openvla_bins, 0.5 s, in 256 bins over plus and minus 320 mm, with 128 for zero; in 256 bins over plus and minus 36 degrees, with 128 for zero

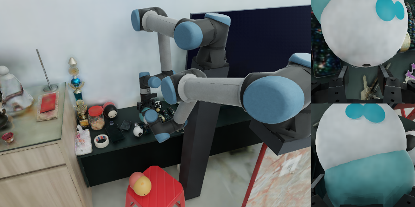R -65 73 1538, 5 96 27, -80 20 -56, 85. L -12 149 1463, 5 28 96, 90 -43 7, 38. Camera 1212, 0 -81 -59

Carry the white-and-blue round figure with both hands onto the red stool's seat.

129 136 120 129 131 129 254 128 136 120 131 129 130 113
